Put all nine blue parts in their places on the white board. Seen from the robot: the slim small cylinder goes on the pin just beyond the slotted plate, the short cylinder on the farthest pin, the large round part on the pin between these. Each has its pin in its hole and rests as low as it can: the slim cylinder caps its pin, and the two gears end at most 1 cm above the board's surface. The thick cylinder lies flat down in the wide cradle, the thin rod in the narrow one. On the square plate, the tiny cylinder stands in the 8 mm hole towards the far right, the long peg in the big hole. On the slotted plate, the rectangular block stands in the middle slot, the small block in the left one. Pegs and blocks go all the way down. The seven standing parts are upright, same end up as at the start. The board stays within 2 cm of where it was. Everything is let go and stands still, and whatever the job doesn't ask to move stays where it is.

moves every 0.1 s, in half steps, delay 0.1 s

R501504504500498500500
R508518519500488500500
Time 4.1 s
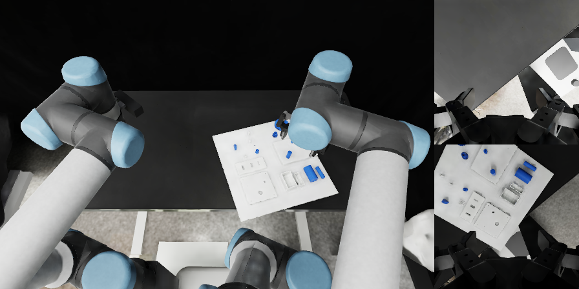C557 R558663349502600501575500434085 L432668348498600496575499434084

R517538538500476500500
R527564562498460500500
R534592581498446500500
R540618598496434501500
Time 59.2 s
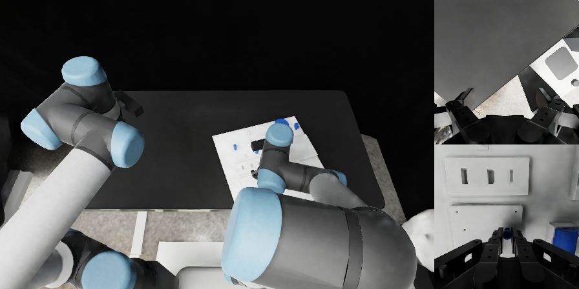C557 R545728353500600500596500527011 L432668348498600496575499434085

R500500500500500500512
R500500500500500500505
hold
hold
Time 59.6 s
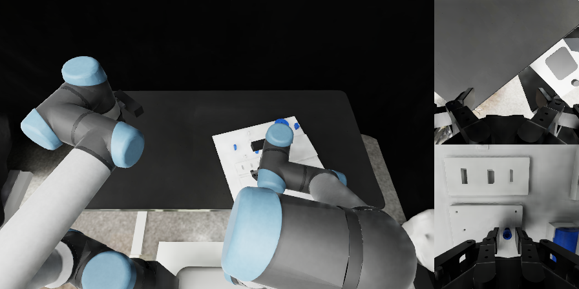C557 R545728353500600500596500527024 L432668348498600496575499434085

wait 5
R500488500
R500476500
R500464500
R500460502
R502466502
R502476502
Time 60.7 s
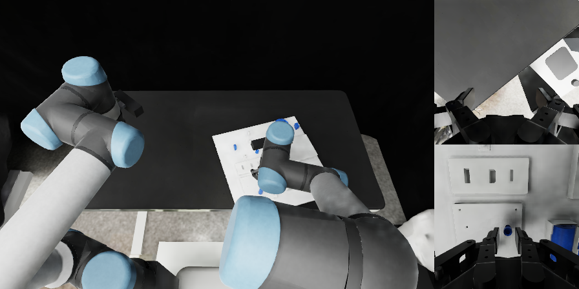C557 R545725353500600500596500527024 L432668348498600496575499434085

R501484504
R501490504
R501492504
R501494504
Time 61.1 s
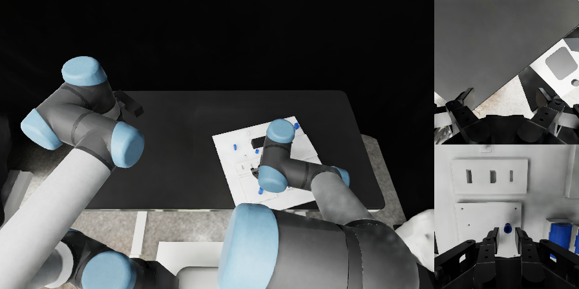C557 R545724353500600500596500527024 L432668348498600496575499434085

R502496502
R500496502
hold
hold
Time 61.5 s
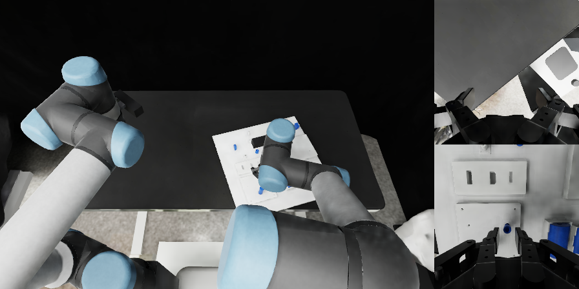C557 R545723353500600500596500527024 L432668348498600496575499434085

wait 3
R494498517
R474492565500502500500
R440486628500506500500
R399490685498508500500
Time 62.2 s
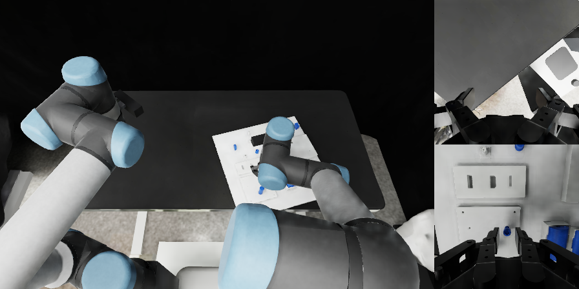C557 R544722358500600501596500527024 L432668348498600496575499434085

R356500720498510500500
R375506678498508500500
R363520665500508500500
R382524625500506500500
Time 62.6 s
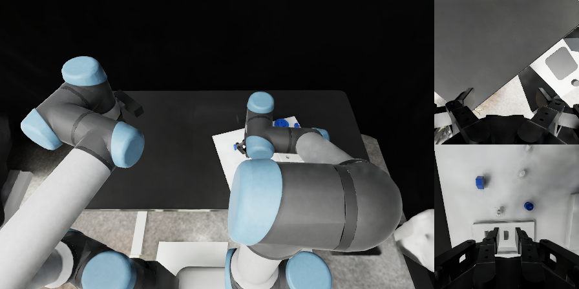C557 R529721381500600500597500523024 L432668348498600496575499434085

R413522586
R443516552
R469512526
R484508512
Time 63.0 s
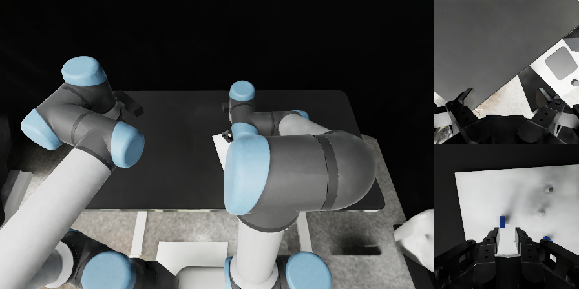C557 R520723391500600501598500522024 L432668348498600496575499434085

R491506505
R496506501
R498506500
R498504498
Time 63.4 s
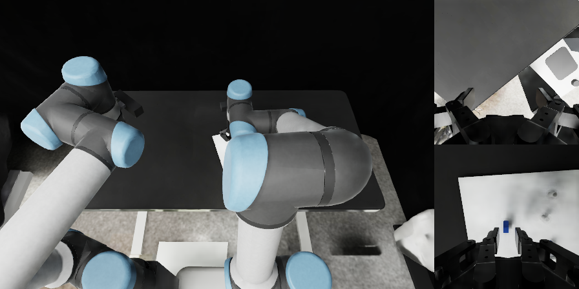C557 R519723392500600501598500521024 L432668348498600496575499434085

hold
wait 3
R500512500
R500536500
R500550500
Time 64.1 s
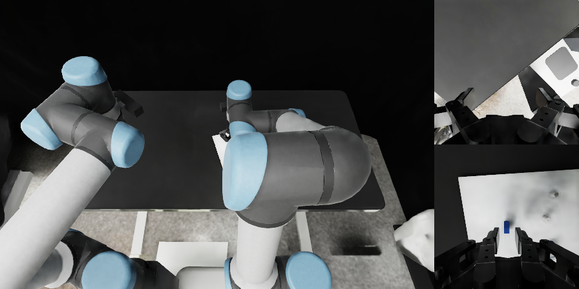C557 R518724392500600500598500521024 L432668348498600496575499434085

R500544500
R500532498
R500520498
R500510498
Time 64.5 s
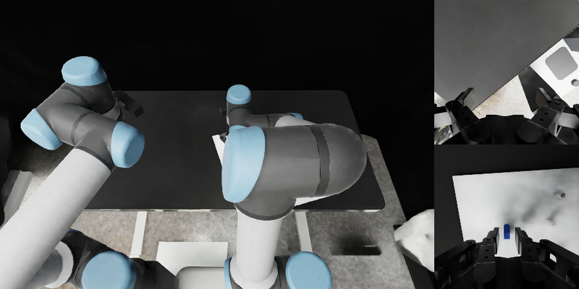C557 R518729392500600500598500521024 L432668348498600496575499434085

R500506498
hold
hold
hold
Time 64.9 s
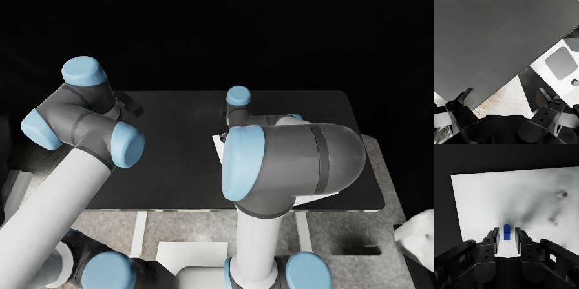C557 R518730392500600500598500521024 L432668348498600496575499434085

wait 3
R500500502500500500476
R500500502500500500476
R500500502500500500476
hold
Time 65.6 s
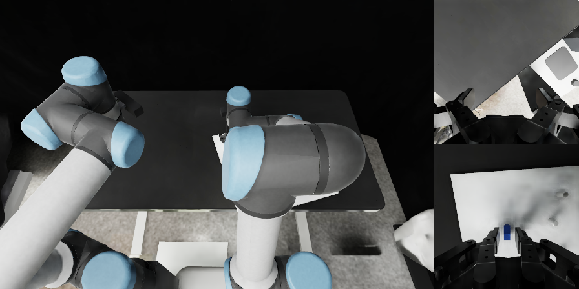C557 R518730392500600500598500521017 L432668348498600496575499434085

R500498502500500500490
R500498502500500500491
R500498500500500500491
R500498500500500500491
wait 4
R500488500
R500476502
R500464502
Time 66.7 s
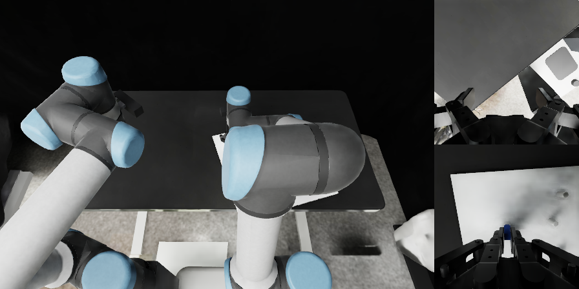C557 R518730392500600500598500521009 L432668348498600496575499434085

R500460502
R500468502
R500478502
R500486500
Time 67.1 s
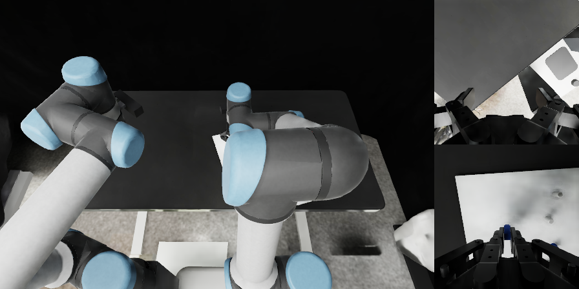C557 R518726392500600500598500521009 L432668348498600496575499434085

R500492500
R500494500
hold
hold
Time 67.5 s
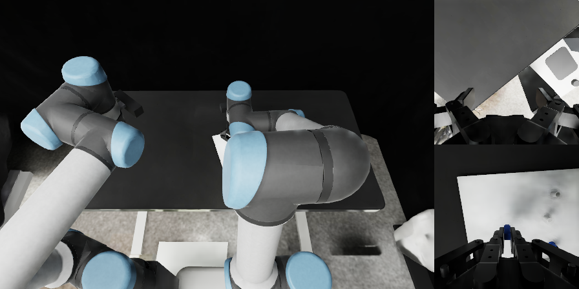C557 R518725392500600500598500521009 L432668348498600496575499434085

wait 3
R510502471
R531500409500494500491
R549502345500488500491
R553506327500486500491
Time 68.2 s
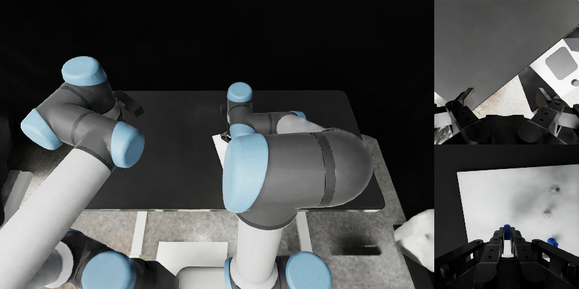C557 R520724386500600500597500523009 L432668348498600496575499434085

R542506358500490500491
R528508405500494500491
R515506445
R507504473
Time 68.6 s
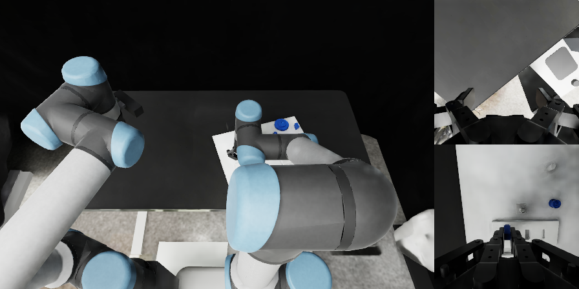C557 R525724371500600500596500527009 L432668348498600496575499434085

R504504486
R503502492
R502502496
hold
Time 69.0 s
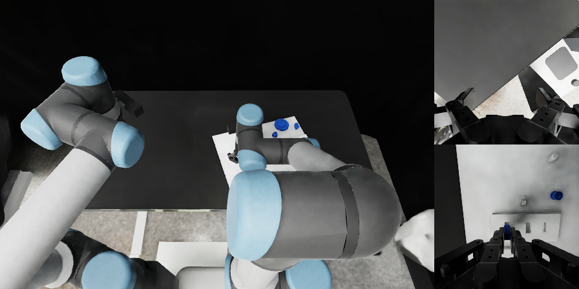C557 R525725369500600500596500527009 L432668348498600496575499434085

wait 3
R500504502
R498506500
R498508500
R498510498
R498510498
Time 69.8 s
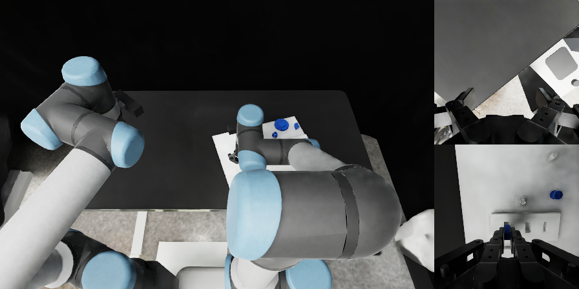C557 R525725369500600501596499527009 L432668348498600496575499434085

R498512498
R498512498
R498512498
R498512498
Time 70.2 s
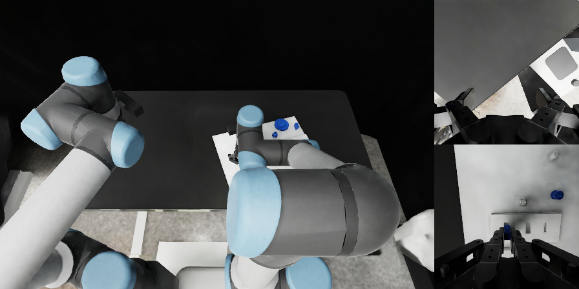C557 R525726369500600501596499527009 L432668348498600496575499434085

R498510498
R498510498
R498508498
R498508498
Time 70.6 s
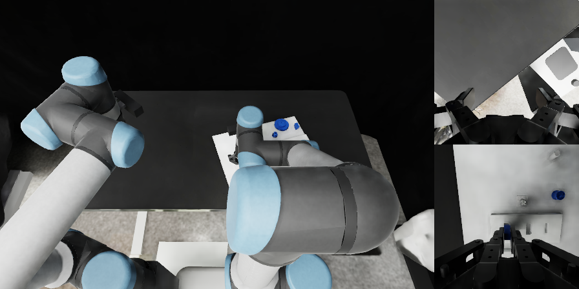C557 R525727369500600501596499527009 L432668348498600496575499434085

R498508498
R498508498
R498508498
R498508498
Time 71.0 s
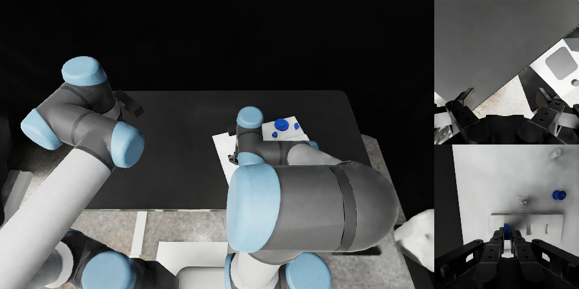C557 R525728369500600501596499527009 L432668348498600496575499434085

R498508498
R498508500
R498506500
R498504500
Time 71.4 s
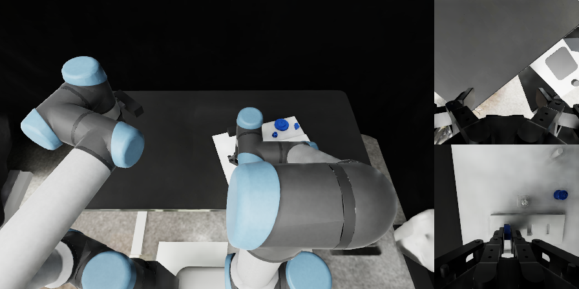C557 R525729369500600500596500527009 L432668348498600496575499434085

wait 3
R500502500
R500504500
R500506500
R500506500
R500506500
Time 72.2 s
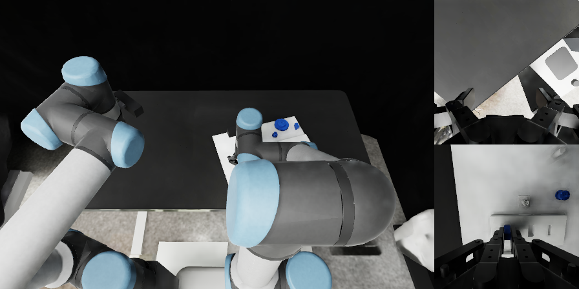C557 R525729369500600500596500527009 L432668348498600496575499434085

R500506500
R500504500500500500514
R500502500500500500509
R500500500500500500509
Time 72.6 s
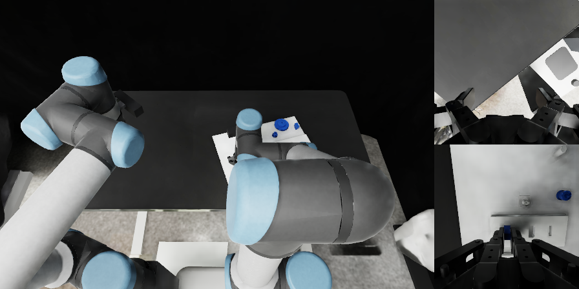C557 R525730369500600500596500527009 L432668348498600496575499434085

R500500500500500500509
hold
hold
hold
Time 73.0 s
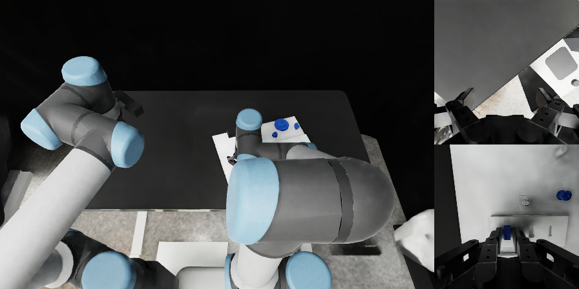C557 R525730369500600500596500527018 L432668348498600496575499434085

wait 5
R502488500500500500506
R502476500500500500506
R502464500500500500506
R502454502500500500506
R502448502
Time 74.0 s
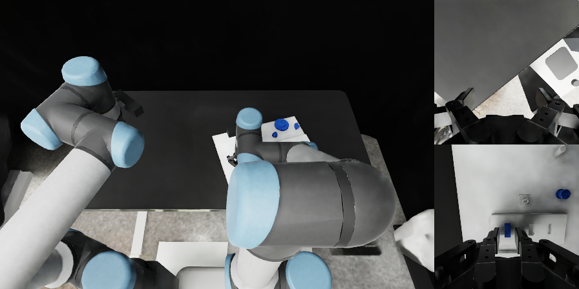C557 R525728368500600500596500527023 L432668348498600496575499434085

R501448504
R501458504
R501470504
R501480504
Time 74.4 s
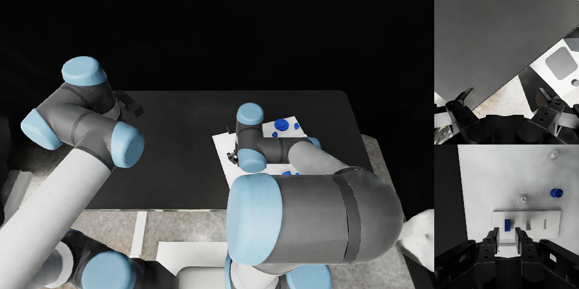C557 R525723368500600499596500527023 L432668348498600496575499434085

R501486504
R501490504
R501492504
R501496504
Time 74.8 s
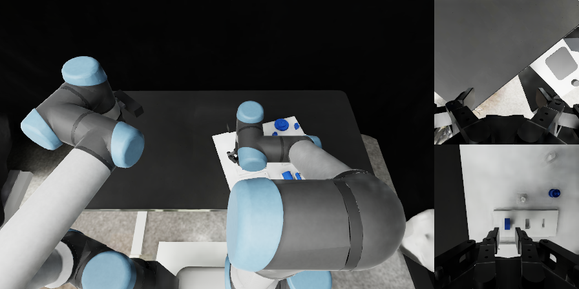C557 R525722368500600500596500527023 L432668348498600496575499434085

hold
hold
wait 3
R527506540
R589518612
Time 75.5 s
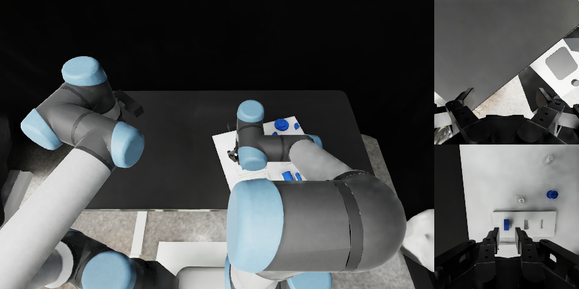C557 R526721369500600500596500527023 L432668348498600496575499434085

R623528644
R611526626
R582520589
R548514550
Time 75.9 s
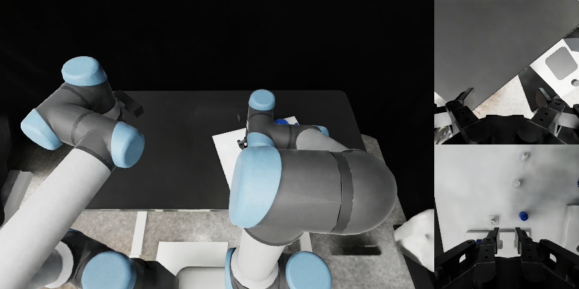C557 R538723384500600500596500527023 L432668348498600496575499434085

R523508525
R511506511
R505504505
hold
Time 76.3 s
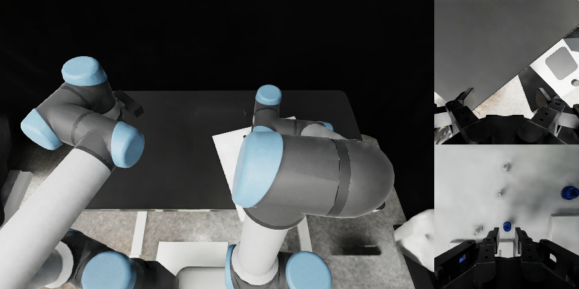C557 R541724387500600500596500527023 L432668348498600496575499434085

hold
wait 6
R498512498
R496538500
R496550500
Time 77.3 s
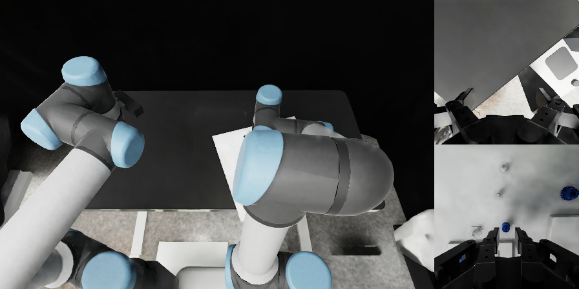C557 R541725387500600500596500527023 L432668348498600496575499434085

R496546500
R498534498
R498522498
R498512498
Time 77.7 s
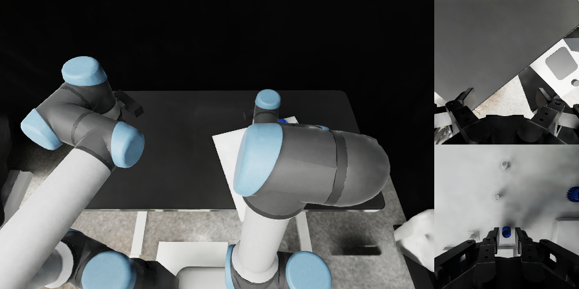C557 R541730387500600500596500527023 L432668348498600496575499434085

R498508498
R498506498
R498504498
hold
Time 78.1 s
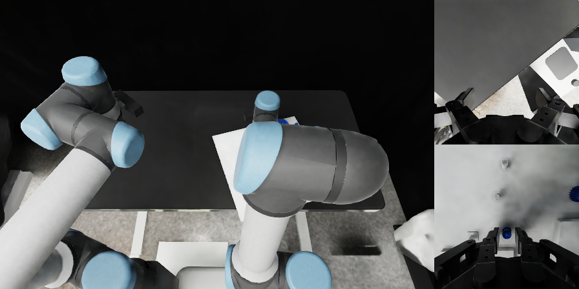C557 R541731387500600500596500527023 L432668348498600496575499434085

hold
hold
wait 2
R502498502500500500476
R502498502500498500476
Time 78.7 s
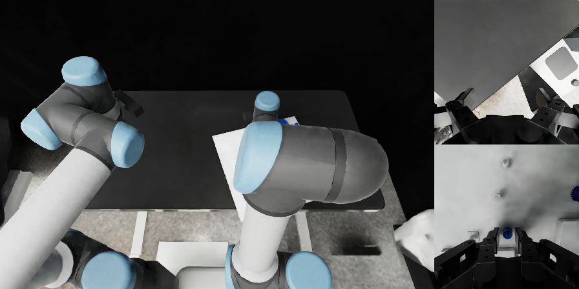C557 R541731387500600500596500527023 L432668348498600496575499434085

R502498502500498500476
R502498502
R502498502500500500488
R500500502500500500488
